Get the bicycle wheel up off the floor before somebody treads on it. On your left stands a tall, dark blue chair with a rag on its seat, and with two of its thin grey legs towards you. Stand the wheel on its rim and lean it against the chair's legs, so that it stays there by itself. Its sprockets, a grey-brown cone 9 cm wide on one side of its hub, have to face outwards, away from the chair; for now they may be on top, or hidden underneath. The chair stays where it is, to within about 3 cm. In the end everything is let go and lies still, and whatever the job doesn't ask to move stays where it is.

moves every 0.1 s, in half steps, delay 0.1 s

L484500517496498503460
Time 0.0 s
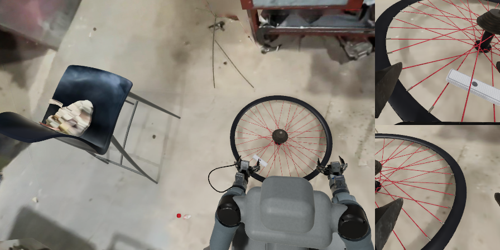C566 R557935325495555583600503504102e574858180 L457934332523559578597496475101e415857194

L469500533493498505460
L454494554493496507466
L451496558491494507485
L454496558493496507495e474536553
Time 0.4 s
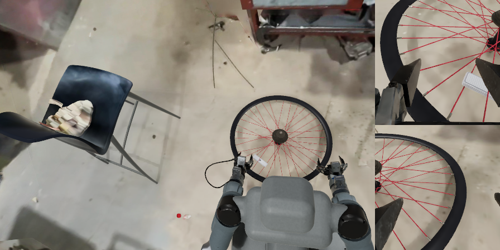C566 R557935325495555583600503504102e574858180 L450935338518565574597498477061e413862199

L454498558491496507500e467536562
L450508556487494508500
L455504560489494508500
L457510559487492510500
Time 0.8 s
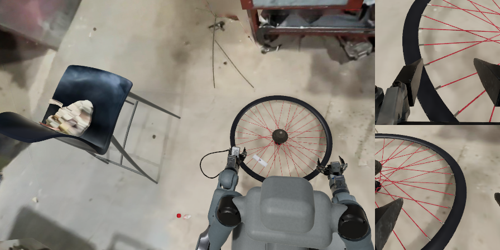C566 R557935325495555583600503504102e574858180 L441936349512572568598501481059e407869211

L462514555485492510500e387490619
L471516547487496510500e376468625
L479514532491500509500
L491518522491500507500
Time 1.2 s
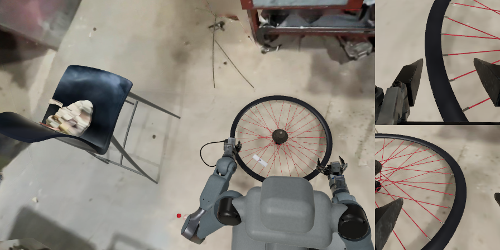C566 R557935325495555583600503504102e574858180 L433939359504579562599506486059e392868231

L493520517491498506500e462484567
L493516519493498507500e467486562
L494514515495498505500
L498512512496500503500
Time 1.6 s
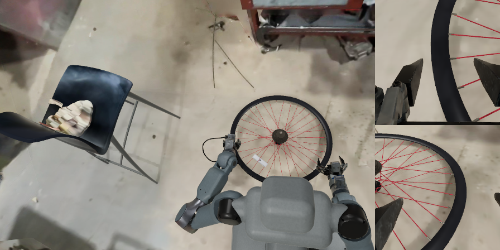C566 R557935325495555583600503504102e574858180 L432942363500582557599509488059e385866243

L496512511494500503500e485490535
L495512509494498503500e480486542
L494508513497498505500
L497510509
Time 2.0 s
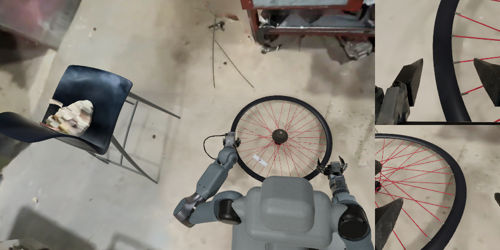C566 R557935325495555583600503504102e574858180 L431944365497584554599511489059e383865250

L501506504e489490520
Le486486516
hold
hold
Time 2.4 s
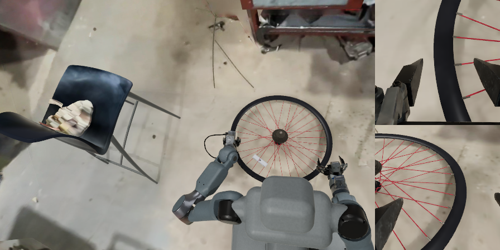C566 R557935325495555583600503504102e574858180 L431945366497584554599511489059e382864253

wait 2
Le483482519
Le469462537
Le465454546
Le469454547
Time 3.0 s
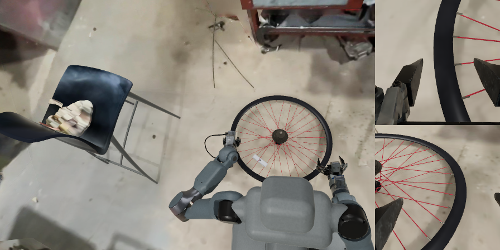C566 R557935325495555583600503504102e574858180 L431945366497584554599511489059e378859257

Le473454547
Le477454548
Le480452550
Le482452551
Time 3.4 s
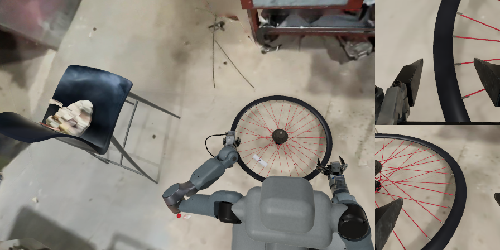C566 R557935325495555583600503504102e574858180 L431945366497584554599511489059e373850267

Le487460545
hold
hold
hold
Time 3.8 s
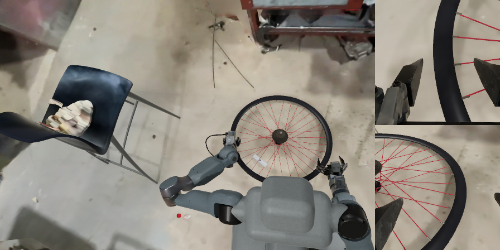C566 R557935325495555583600503504102e574858180 L431945366497584554599511489059e370843274

hold
hold
L497514509
L495528517
L495546529
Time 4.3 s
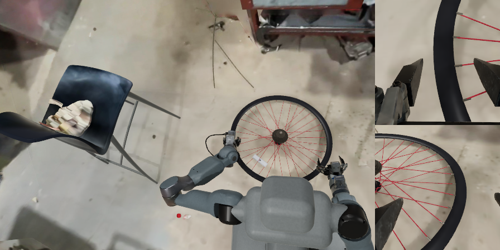C566 R557935325495555583600503504102e574858180 L430947367497584554599511489059e371844274

L495552533
L494540523
L495532517
L497530519
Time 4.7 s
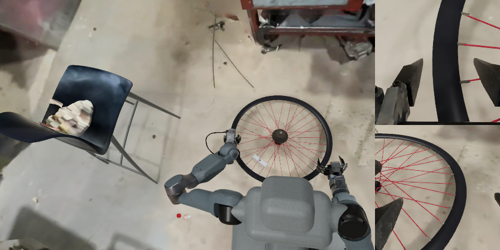C566 R557935325495555583600503504102e574858180 L430955372497584554599511489059e375850277

L499530516
L496524515
L499514508
L499510506
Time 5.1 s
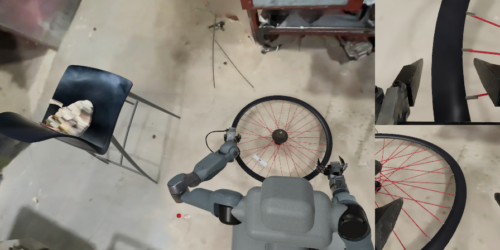C566 R557935325495555583600503504102e574858180 L429960375497584554599511489059e377853278

L501512508
L501514508
L501514508
L501512508
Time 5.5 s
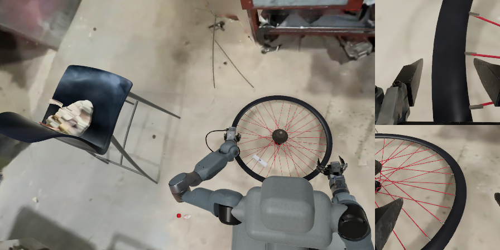C566 R557935325495555583600503504102e574858180 L429963377496584554599511489059e378854279

L501510506e504500514
L503506504498500500460e502498512
L502502502498502500460
L502500502500500500460
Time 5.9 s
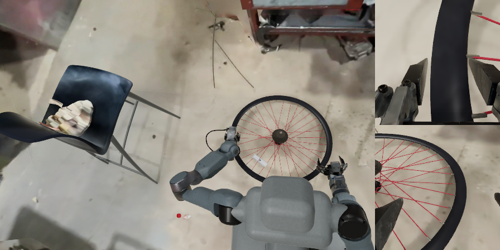C566 R557935325495555583600503504102e574858180 L429964378496585553599511489040e379855281

L504500499500500500469
L504500499500500500469
L504500499500500500469
L504500499
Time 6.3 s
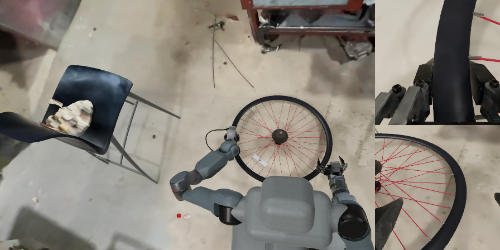C566 R557935325495555583600503504102e574858180 L428964378496585553599512489032e379855281

L504500499
L504500499
L504500499
L504500499
L504500499
L504500499
L504502499
L508490497504502501490
L511478492507502507490
L514464484518500509490
L516456475524500510490
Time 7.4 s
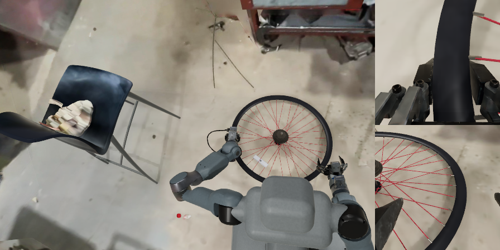C566 R557935325495555583600503504102e574858180 L429961377493582557598516489032e379855280

L512470472523500506490
L508484474518502501490
L505484483510502500490
L507476491503500504490
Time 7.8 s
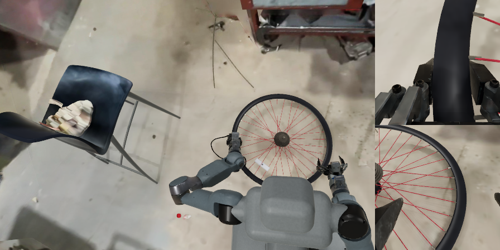C566 R557935325495555583600503504102e574858180 L431955373489572569597522492032e377855276

L512454502503500508490
L516436510505502507490
L519426515507502507490
L521422515507500509490
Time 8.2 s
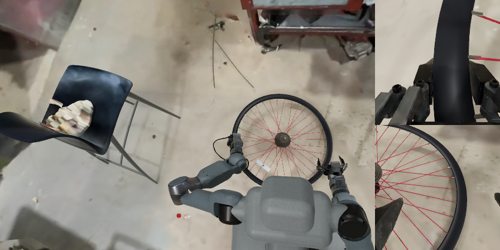C566 R557935325495555583600503504102e574858180 L432949370485571569596528492032e377854276

L522418521506502511490
L523416529506502511490
L522414537508504511490
L521412543508506513490
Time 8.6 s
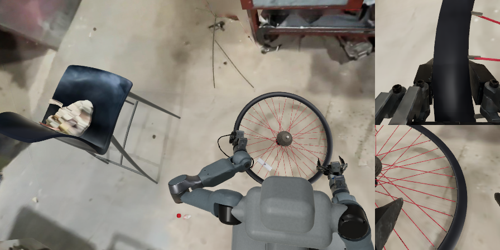C566 R557935325495555583600503504102e574858180 L436936372480569569593536491032e377854278

L520412549508508513490
L519412554508508513490
L515416558508508513490
L516416562508508513490e508478553
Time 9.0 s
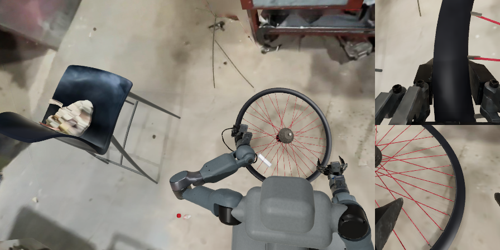C566 R557935325495555583600503504102e574858180 L441923378478566572588545485032e379854284

L516418562508508513490e508470562
L517414566510510515490
L519418568510510515490
L519420568510510513490e507446568
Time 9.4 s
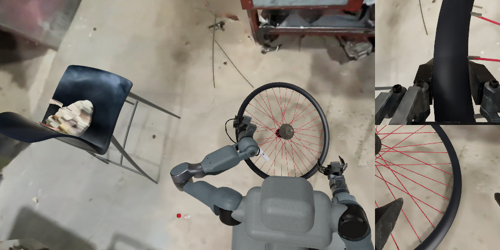C566 R557935325495555583600503504102e574858180 L447911388478563574583553479032e382850294

L519420570512512512490
L517416572512512514490
L521420570512512514490e514414573
L527416571512514514490
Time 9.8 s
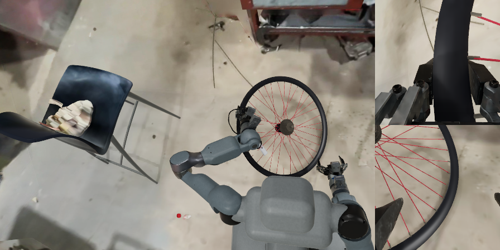C566 R557935325495555583600503504102e574858180 L452900398480560578576560473032e384839307

L527418569512514514490
L529418568512512514490
L533418568514514514490
L537414569514514514490
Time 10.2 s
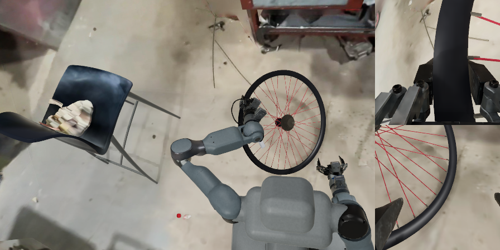C566 R557935325495555583600503504102e574858180 L461889408484555582566567467032e389823319

L539412567516514514490e537410545
L543408568517516516490
L547402565519518515490
L550400563521518517490
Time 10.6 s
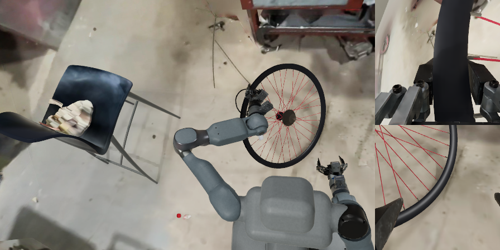C566 R557935325495555583600503504102e574858180 L471878418490549586555575463032e398808328

L557394556523518519490e553410526
L563388553523520519490e556408522
L561378541528520522490
L557372529532516523490
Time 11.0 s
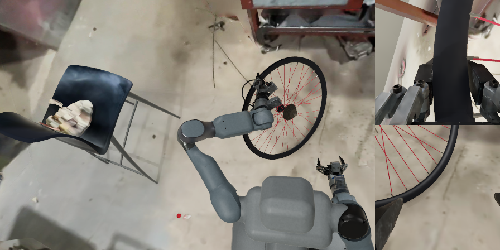C566 R557935325495555583600503504102e574858180 L485863425498540592538585464032e409792333

L548378509536510525490e574406507
L538382494537504527490e585406501
L523394490537502529490
L511404492537500527490
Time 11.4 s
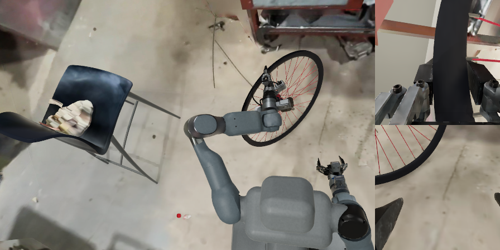C566 R557935325495555583600503504102e574858180 L494846424499521598519596480032e423777335

L476426502529498520490e539448488
L451436510523500515490e511448478
L433436515522498513490
L434438517519498507490
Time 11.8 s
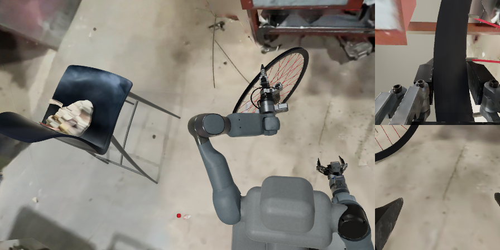C566 R557935325495555583600503504102e574858180 L487839423496507600505600493031e429768333

L436442516515500504490e489454471
L436444516512500502490e499444468
L460446514512500502490
L454448517512498502490
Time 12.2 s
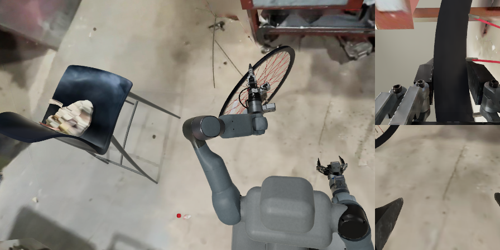C566 R557935325495555583600503504102e574858180 L473836425494504600501600497031e427761329

L446448517512500500490e498462472
L430446519510498500490e499454468
L454450515511500502490
L454452515510500500490
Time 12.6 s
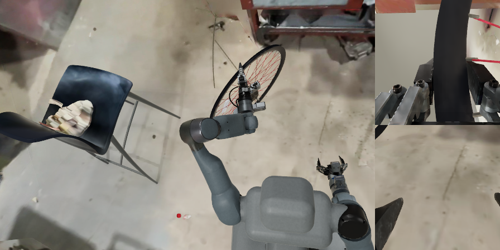C566 R557935325495555583600503504102e574858180 L462834427493503600501600498031e426756325

L446452517510500498490e484476474
L430448517510498498490e481474471
L452450516510498500490
L452452516510498500490
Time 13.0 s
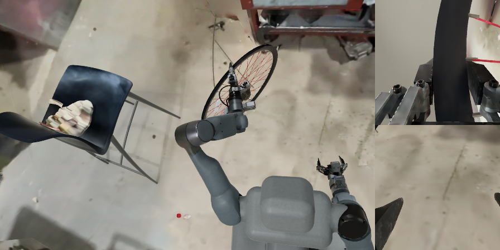C566 R557935325495555583600503504102e574858180 L450832428492502600501600498031e422753321

L446452519510500500490
L426448522510498500490
L446450519510498500490
L448450518510498500490
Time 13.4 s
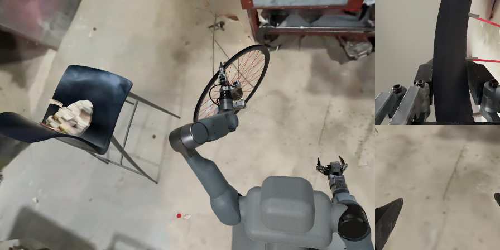C566 R557935325495555583600503504102e574858180 L439831429491503600501600497031e417752318

L447450521510500500490
L426448522512498500490e449502472
L446450519512498500490e454506475
L446452519510496500490
